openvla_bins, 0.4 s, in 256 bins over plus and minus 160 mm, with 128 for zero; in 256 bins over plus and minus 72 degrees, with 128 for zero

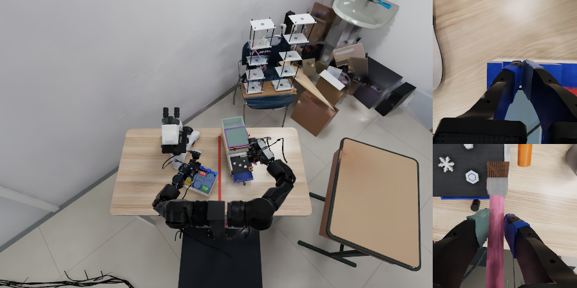R 207 97 1259, 2 48 88, 99 -15 6, 13. L -112 127 1353, 23 -3 97, 92 33 -21, 0. Camera 1354, -2 -47 -88

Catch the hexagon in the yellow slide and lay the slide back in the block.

128 128 128 128 128 128 0 120 148 117 128 128 128 0
